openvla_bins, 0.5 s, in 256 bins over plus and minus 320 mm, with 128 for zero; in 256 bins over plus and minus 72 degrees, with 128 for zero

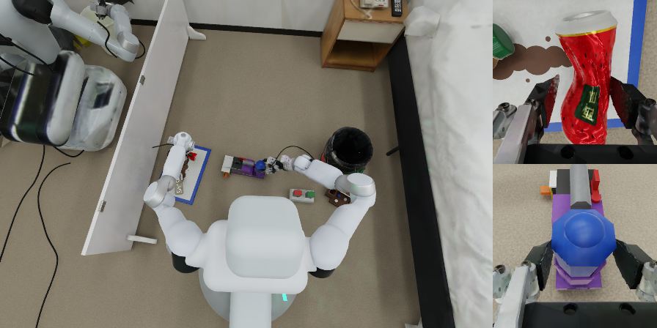R 90 11 1417, -73 3 69, 25 -92 31, 58. L -385 -60 1505, -16 20 97, 30 -92 24, 53. Camera 1491, 0 -32 -95

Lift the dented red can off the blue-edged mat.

128 131 134 128 128 127 45 128 128 128 128 128 128 31
